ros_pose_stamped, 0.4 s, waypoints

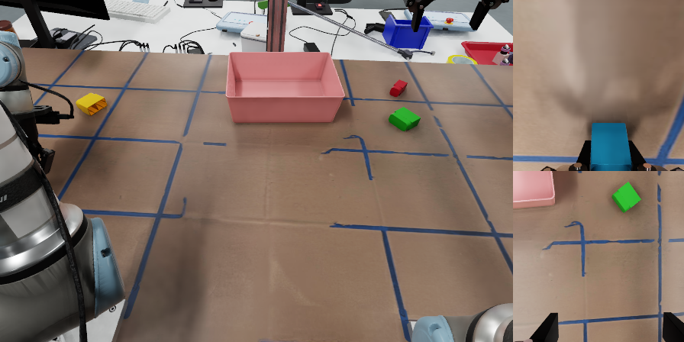R 474 -272 359, 7 -9 -99, -3 -100 9, 88. L 355 547 22, -47 -1 -88, 2 -100 0, 31. Camera -73 11 588, 67 3 -74, 6 -100 1
right_pose: {position: {x: 0.4741, y: -0.2723, z: 0.3590}, orientation: {x: 0.998, y: -0.015, z: 0.035, w: 0.044}}
right_gripper: {position: 0.0876}
left_pose: {position: {x: 0.3552, y: 0.5473, z: 0.0225}, orientation: {x: 0.971, y: 0.008, z: -0.240, w: 0.003}}
left_gripper: {position: 0.0309}

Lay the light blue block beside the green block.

left_pose: {position: {x: 0.3540, y: 0.5462, z: 0.0389}, orientation: {x: 0.971, y: 0.009, z: -0.241, w: 0.002}}
left_gripper: {position: 0.0001}
